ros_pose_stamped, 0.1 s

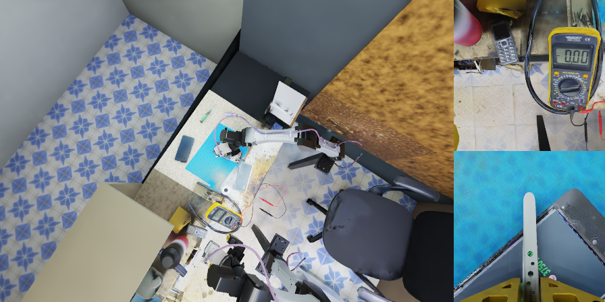R 495 -11 22, 26 43 -86, 86 -50 1, 8. L 277 353 308, 45 0 -90, -2 -100 -1, 93. Camera 389 137 1120, 9 -14 -99, -84 -54 0
right_pose: {position: {x: 0.4952, y: -0.0109, z: 0.0217}, orientation: {x: -0.836, y: -0.483, z: -0.227, w: 0.127}}
right_gripper: {position: 0.0078}
left_pose: {position: {x: 0.2767, y: 0.3532, z: 0.3078}, orientation: {x: -0.973, y: 0.009, z: -0.229, w: 0.003}}
left_gripper: {position: 0.0930}

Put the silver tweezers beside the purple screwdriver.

right_pose: {position: {x: 0.5026, y: -0.0175, z: 0.0507}, orientation: {x: -0.843, y: -0.463, z: -0.244, w: 0.123}}
right_gripper: {position: 0.0000}
